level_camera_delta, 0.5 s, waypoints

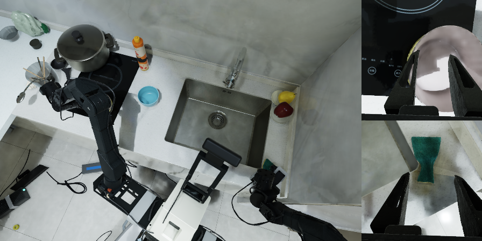R 365 899 99, 51 71 49, 69 1 -72, 49. L -445 906 476, 30 76 57, 95 -24 -18, 30. Camera 1006, 0 93 37, 100 0 0

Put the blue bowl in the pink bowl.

R500500500500500500501 L704505547507510515504
